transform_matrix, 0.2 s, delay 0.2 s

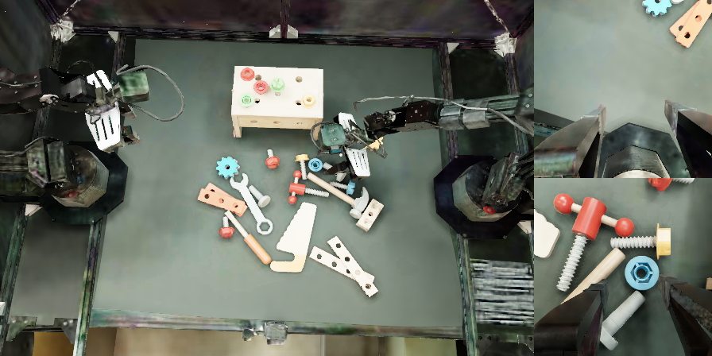R 61 -102 45, -14 59 -80, 97 25 1, 41. L 59 299 216, 13 -36 -92, -95 -33 -1, 49. Camera -320 25 1050, 32 1 -95, 4 -100 1
right matrix: -0.202 0.969 -0.144 0.061 0.769 0.248 0.589 -0.102 0.606 0.008 -0.795 0.045; gripper: 0.041
left matrix: 0.300 -0.945 0.130 0.059 -0.873 -0.327 -0.363 0.299 0.386 -0.005 -0.923 0.216; gripper: 0.049

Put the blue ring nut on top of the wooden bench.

right matrix: -0.171 0.974 -0.151 0.067 0.776 0.227 0.588 -0.094 0.607 -0.017 -0.795 0.014
left matrix: 0.301 -0.945 0.130 0.059 -0.872 -0.328 -0.363 0.300 0.385 -0.005 -0.923 0.216
